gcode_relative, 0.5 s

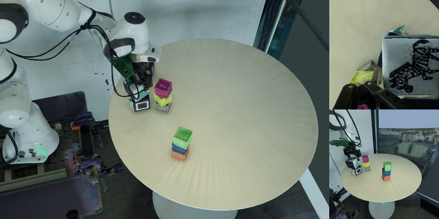R 445 109 138, -1 0 -100, -37 93 0, 88. Camera 324 -791 1216, 14 56 -81, 97 -24 0

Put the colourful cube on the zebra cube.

G91 G1 X7.4 Y27.3 Z42.0 A0.1 B-0.1 C6.4 S87.9
